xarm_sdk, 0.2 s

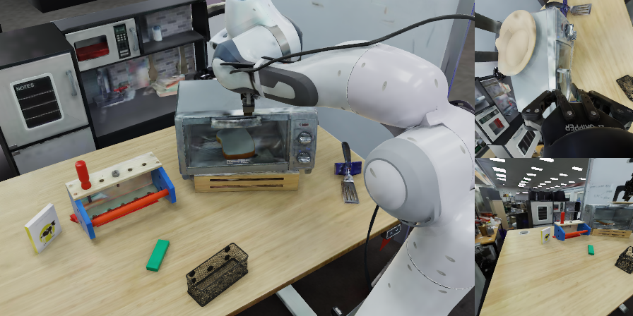R 564 -142 297, 22 -22 -95, -75 59 -31, 32. Camera -163 508 915, 59 -50 -63, -65 -76 0
arm.set_servo_cartesian([563.5, -141.7, 297.3, -162.1, -2.1, -128.8])
arm.set_gripper_position(306)

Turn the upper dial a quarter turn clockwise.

arm.set_servo_cartesian([504.0, -133.2, 283.6, -149.1, -0.8, -129.8])
